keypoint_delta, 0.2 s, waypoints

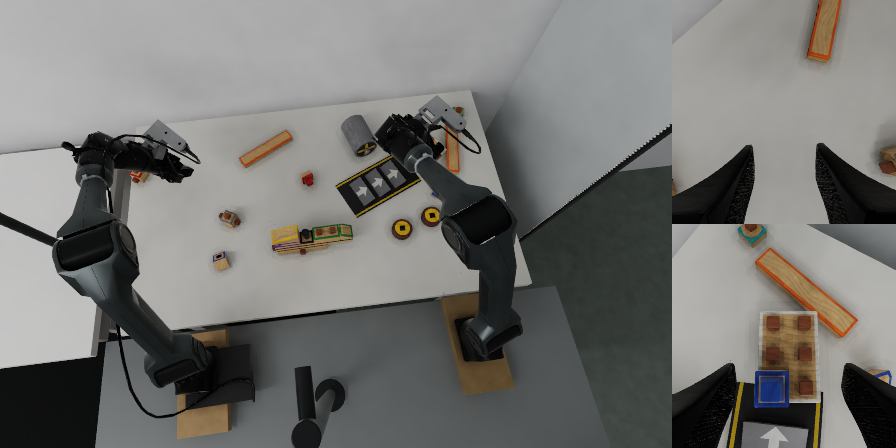R 204 804 535, 40 86 31, 61 0 -79, 81. L -403 803 475, 33 87 36, 77 -3 -64, 48. Camera 908, -2 93 37, 100 2 0

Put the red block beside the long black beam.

R500500500497500504503500497 L459497504495500517479496510
